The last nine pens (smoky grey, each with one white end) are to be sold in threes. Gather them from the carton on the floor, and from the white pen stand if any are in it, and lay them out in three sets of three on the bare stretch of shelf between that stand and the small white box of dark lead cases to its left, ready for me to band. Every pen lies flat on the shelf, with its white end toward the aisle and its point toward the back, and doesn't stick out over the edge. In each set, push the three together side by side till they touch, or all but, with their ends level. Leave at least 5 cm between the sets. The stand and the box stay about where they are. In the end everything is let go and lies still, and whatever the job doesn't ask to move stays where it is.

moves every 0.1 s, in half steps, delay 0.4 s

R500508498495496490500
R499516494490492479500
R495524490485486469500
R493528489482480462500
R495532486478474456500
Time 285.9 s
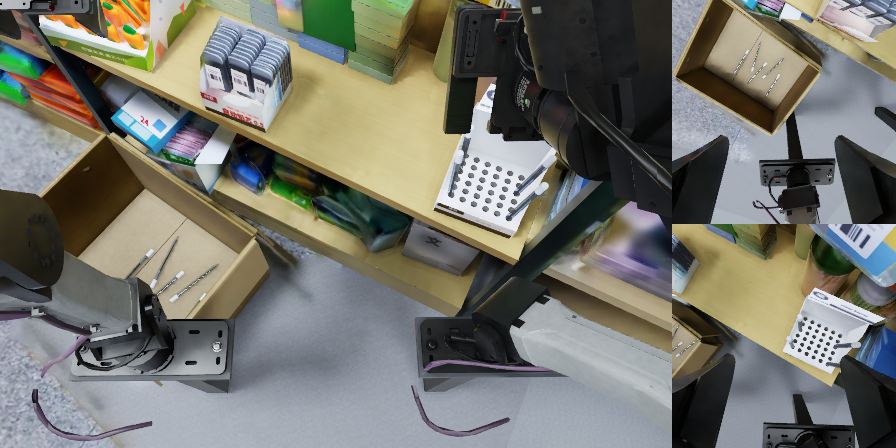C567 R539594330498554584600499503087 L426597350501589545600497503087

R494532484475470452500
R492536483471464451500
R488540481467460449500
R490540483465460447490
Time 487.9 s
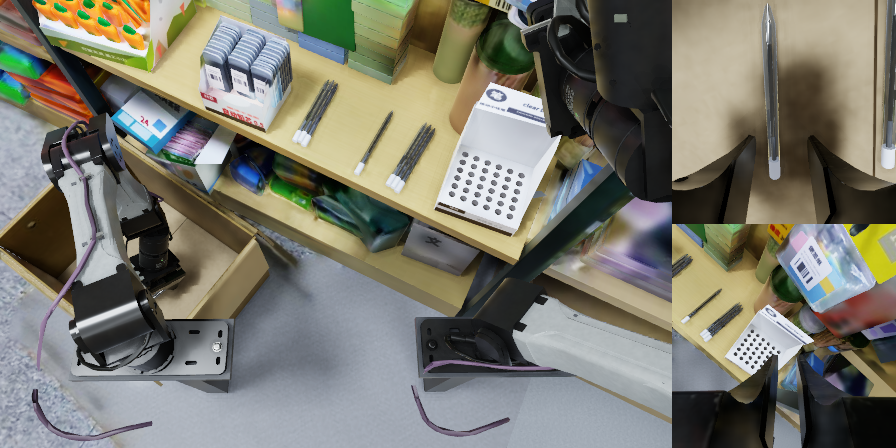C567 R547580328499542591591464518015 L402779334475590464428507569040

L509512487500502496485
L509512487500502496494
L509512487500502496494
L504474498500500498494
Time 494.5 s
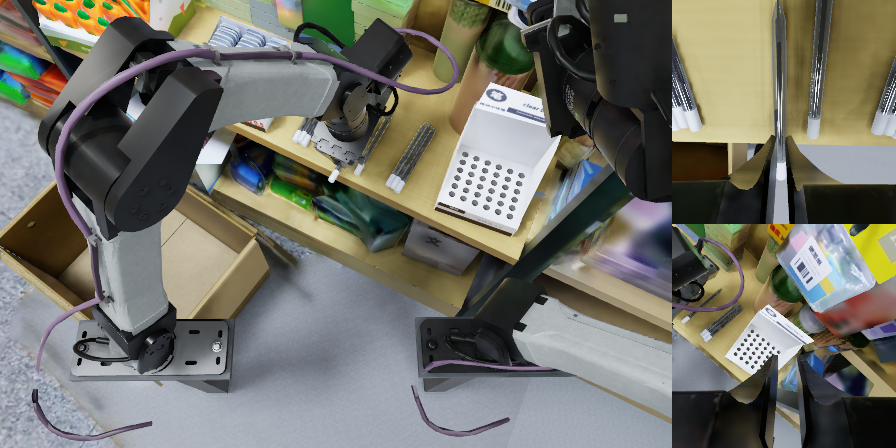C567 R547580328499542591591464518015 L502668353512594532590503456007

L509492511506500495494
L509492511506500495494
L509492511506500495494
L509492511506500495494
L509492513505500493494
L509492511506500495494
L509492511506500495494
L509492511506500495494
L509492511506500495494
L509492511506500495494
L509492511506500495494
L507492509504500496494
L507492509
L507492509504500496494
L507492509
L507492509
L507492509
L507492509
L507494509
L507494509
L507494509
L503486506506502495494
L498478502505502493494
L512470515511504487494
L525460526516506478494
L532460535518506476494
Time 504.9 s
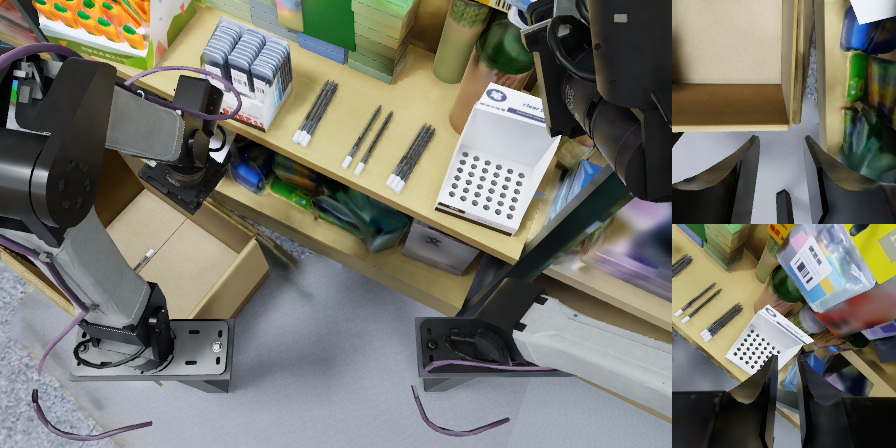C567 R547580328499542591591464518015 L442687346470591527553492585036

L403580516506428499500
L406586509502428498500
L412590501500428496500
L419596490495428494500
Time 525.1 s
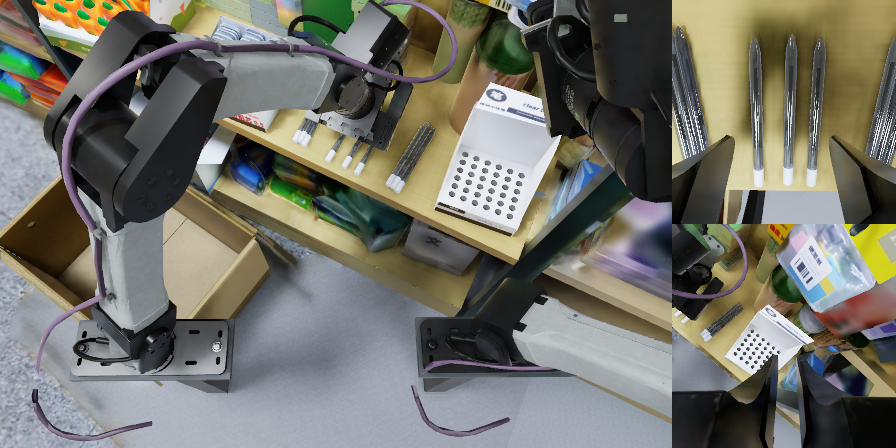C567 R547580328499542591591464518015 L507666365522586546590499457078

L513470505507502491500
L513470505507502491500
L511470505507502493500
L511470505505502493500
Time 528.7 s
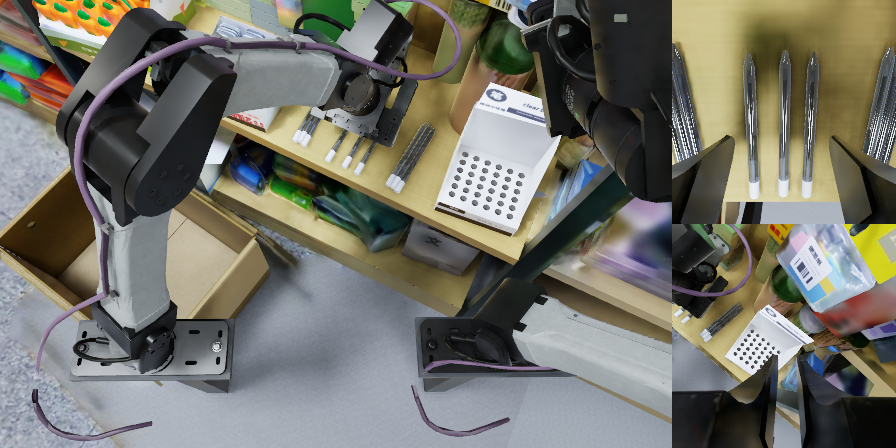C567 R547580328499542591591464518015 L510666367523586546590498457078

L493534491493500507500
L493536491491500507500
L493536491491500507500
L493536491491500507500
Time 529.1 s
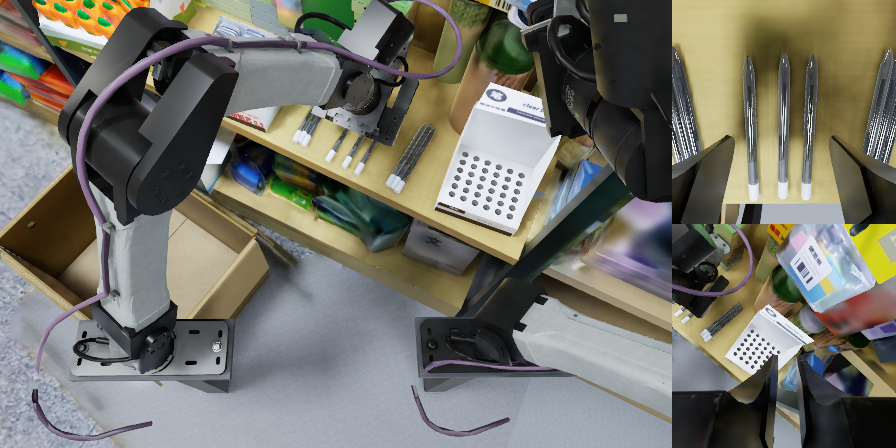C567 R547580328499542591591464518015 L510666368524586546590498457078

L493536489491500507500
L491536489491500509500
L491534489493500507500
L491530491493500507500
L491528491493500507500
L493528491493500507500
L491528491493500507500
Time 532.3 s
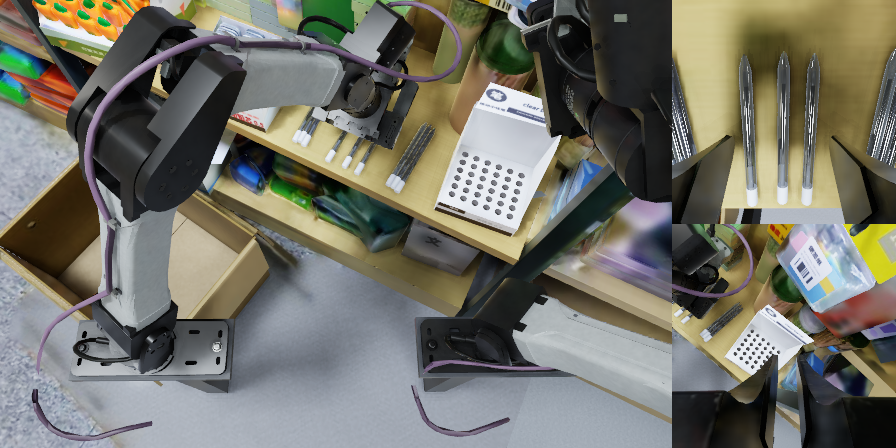C567 R547580328499542591591464518015 L510669367522587544590499457078

L498506498
L498508496
L498508496
L498508496
L498508496
L498508496
L498508496
L498508498
L498508496
L498508498
L498508496
L496508496
L500506498498500502486
L500502500500500500486
L500502500500500500475
L500504500500500500483
L500504498500500500490
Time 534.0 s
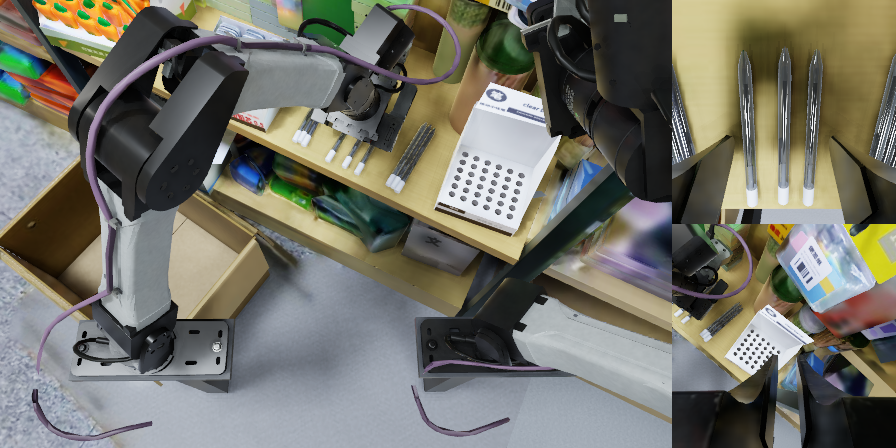C567 R547580328499542591591464518015 L509669367522587544590499457075

hold
hold
hold
L500504500500500500483
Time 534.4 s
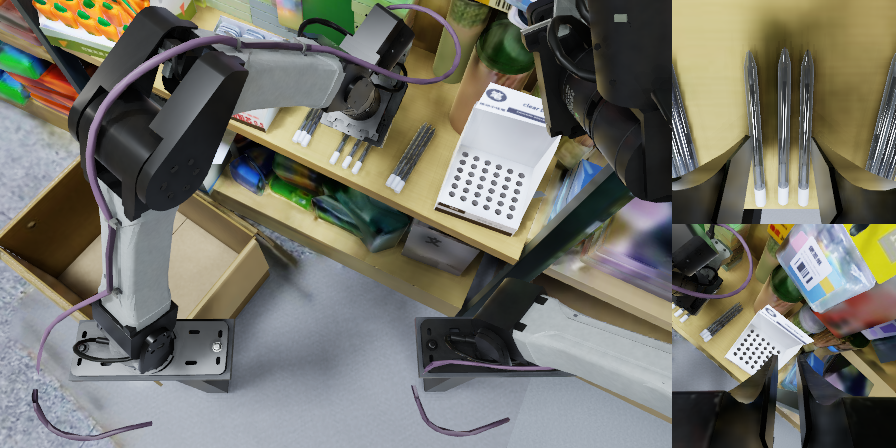C567 R547580328499542591591464518015 L510669367522587544590499457048

L500504500500500500483
L500504498500500500482
L500504498500500500491
L498504498500500500495
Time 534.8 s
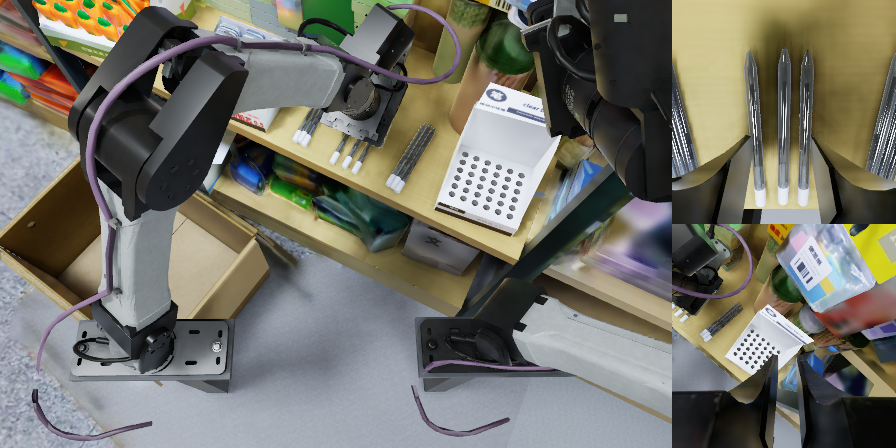C567 R547580328499542591591464518015 L510669367522587544590499457044

L498504498
L498504498
L498504498
L498504498
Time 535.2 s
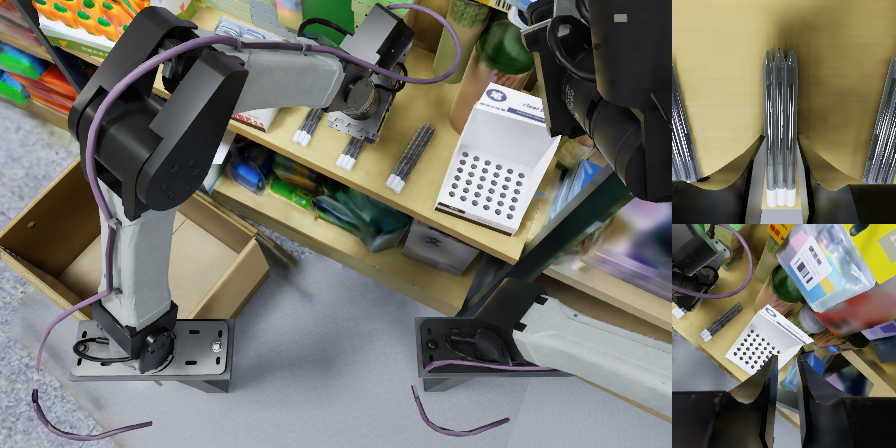C567 R547580328499542591591464518015 L510669367522587544590499457024

L498504498
L500504498
L498506496
L498506496
L498506496
L496506496
L496506496
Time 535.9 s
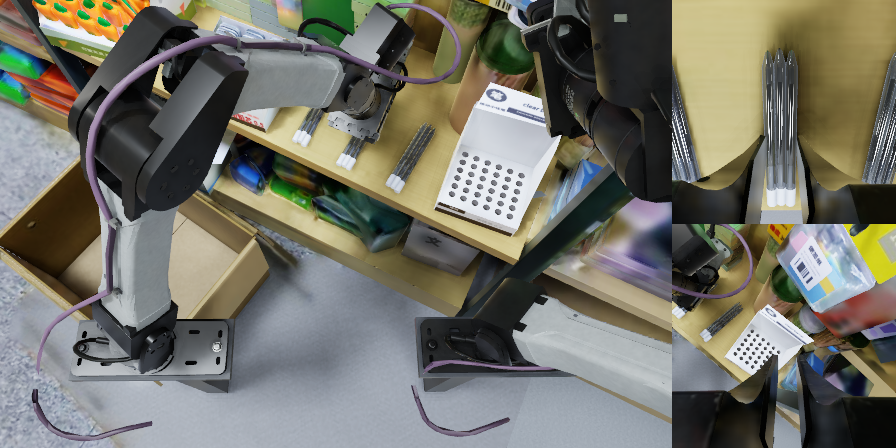C567 R547580328499542591591464518015 L510669367523587544590498457024

L496506496
L497506494
L497506494
L497506494
L496506496
L496506496
L496504496
L498504496
L498506496
L496504496
L496504496498500502522
L496504496498500502522
L498504496498500502514
L498504496
L496504496
L496506496
L502456504507500493500
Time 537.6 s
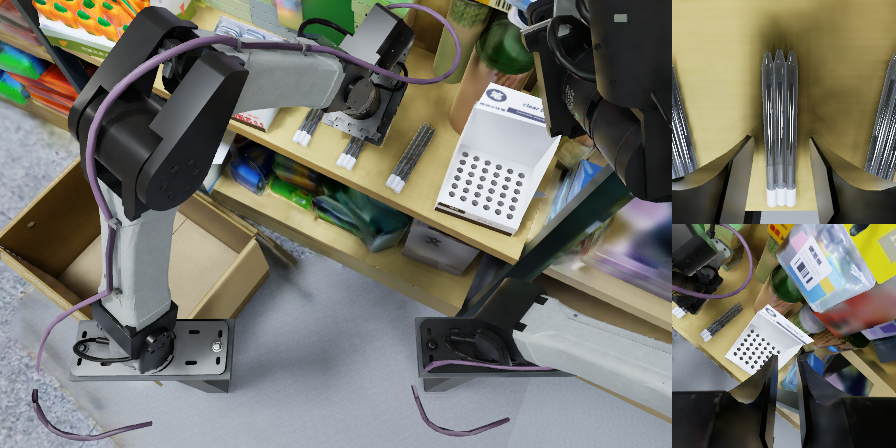C567 R547580328499542591591464518015 L510669367523587544590498457046

L509408511517500486500
L500384498522500482500
L488370481524502480500
L434396460513500489500
L391428451502496498500
L361444453498494504500
L341448457497490510500
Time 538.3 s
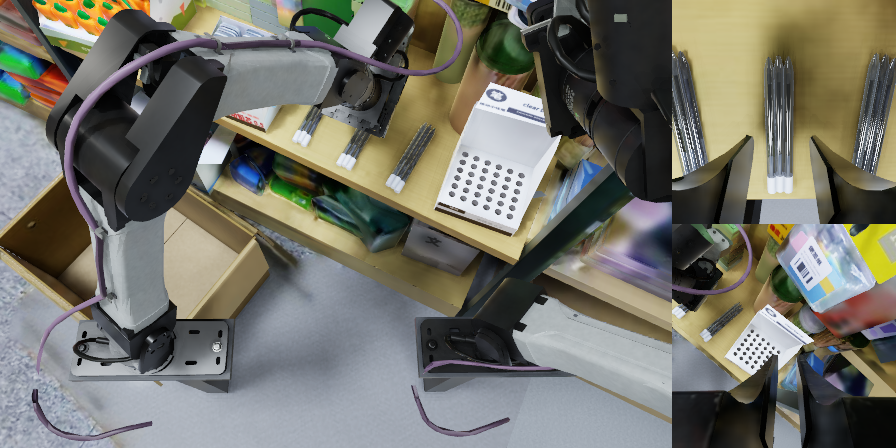C567 R547580328499542591591464518015 L511663368526584548590497457046

L349448461497492512500
L363450459497496512500
L382462461495498511500
L394474460495500511500
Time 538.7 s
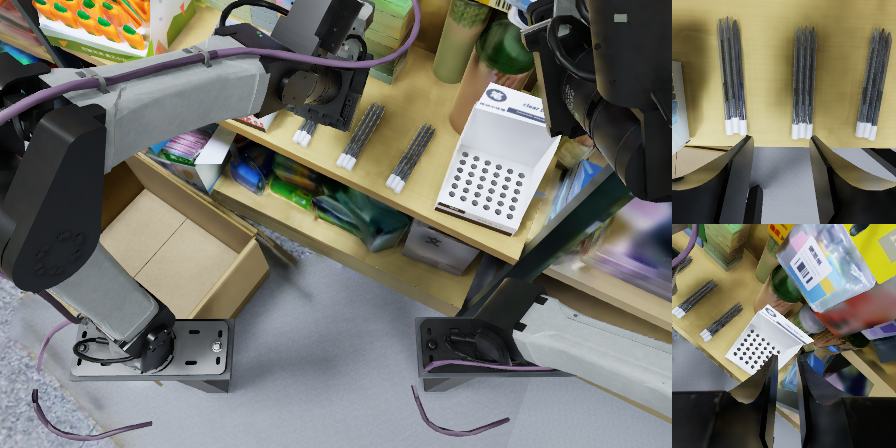C567 R547580328499542591591464518015 L495647362529579555592493461046

L420484464493502509500
L441490468493504509500
L464494479497504506500
L477494488501500506500
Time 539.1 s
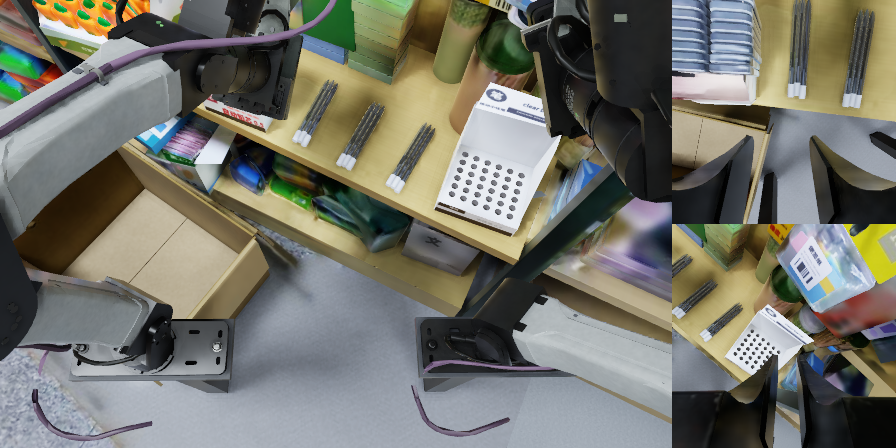C567 R547580328499542591591464518015 L475637359523577559595496468046

L485492491
L487494489
L487494491
L487494491
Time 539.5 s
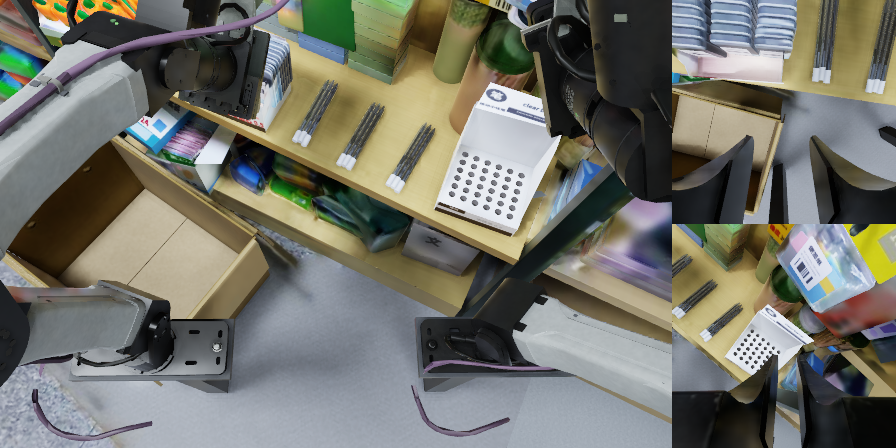C567 R547580328499542591591464518015 L467636358521578559595497469046

L487494491
L487494489
L487494491
L487496491
L489500491
L489500491
L489500491
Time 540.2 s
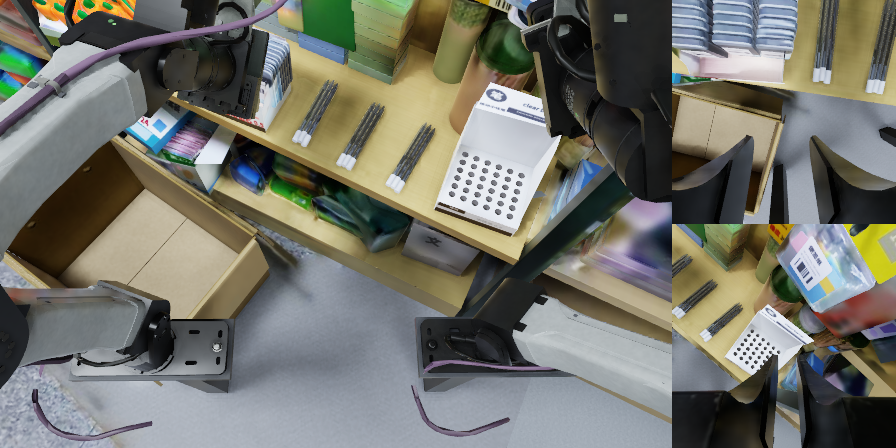C567 R547580328499542591591464518015 L466635358521578559595497469046

L489500491
L489500491
L489502491
L489500491
L491500495
L492502497
L492502497
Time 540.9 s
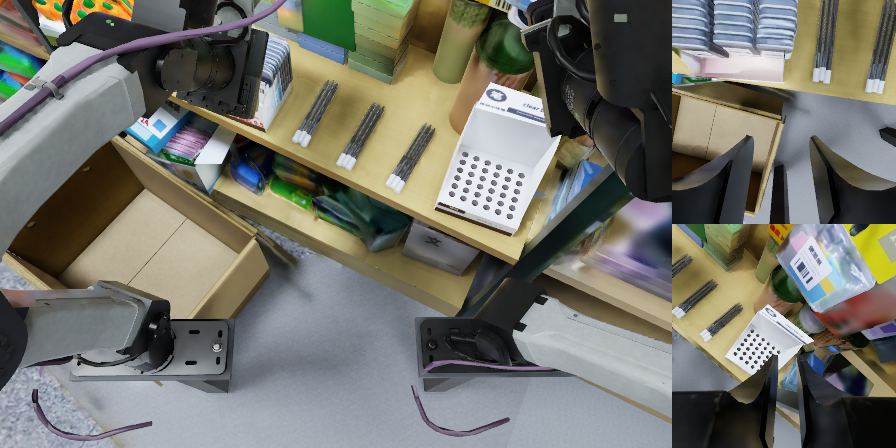C567 R547580328499542591591464518015 L466635357521578559595498469046

L492502497
L494502497
L494500497
L494500499
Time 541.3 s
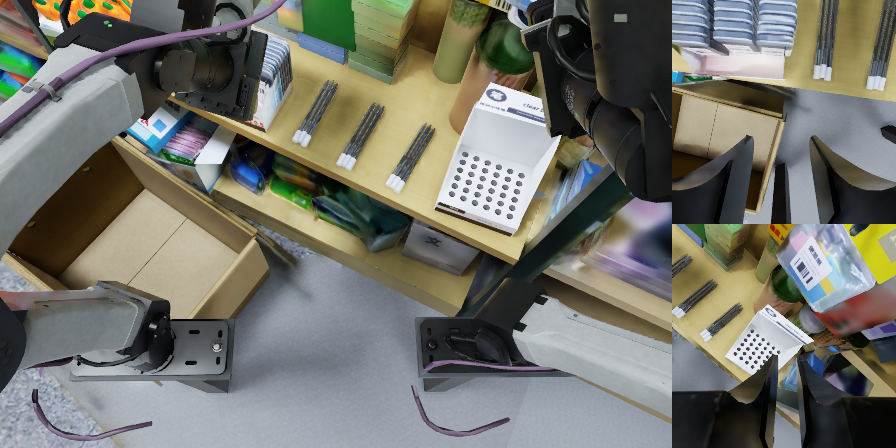C567 R547580328499542591591464518015 L466634357521578559595498469046

L494500499
L494500499
L494500499
L494500499
L494500499
L496500498
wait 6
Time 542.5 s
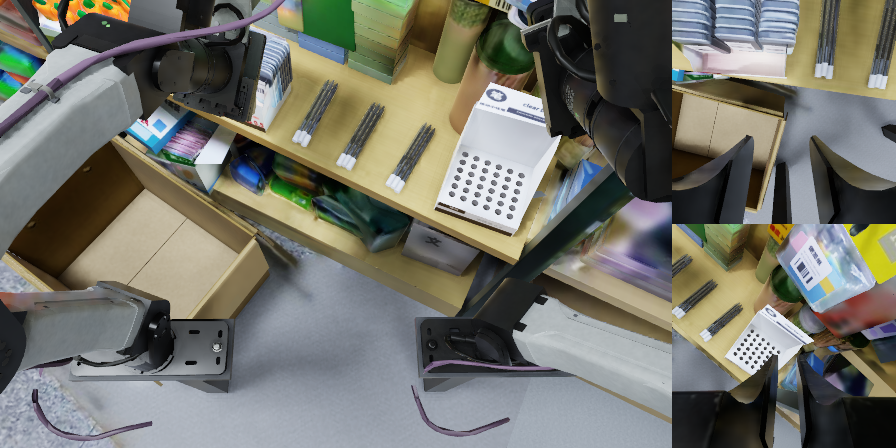C567 R547580328499542591591464518015 L465635356521578559595499469046

hold
hold
hold
hold
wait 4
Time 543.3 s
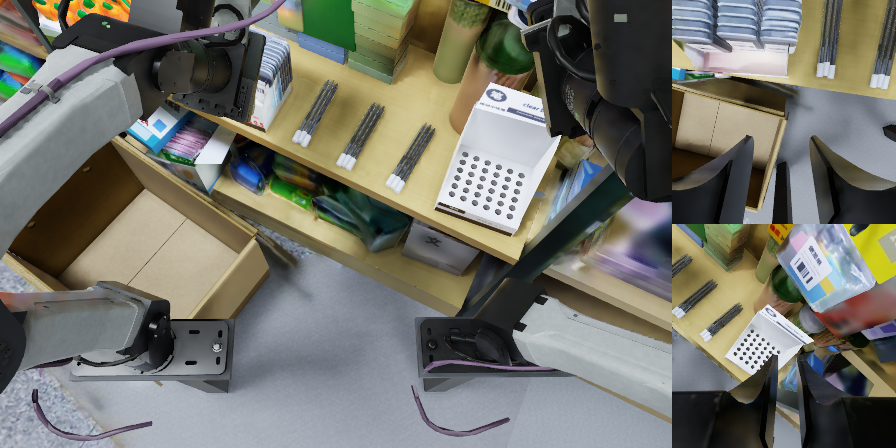C567 R547580328499542591591464518015 L465635356520578559595499469046

done
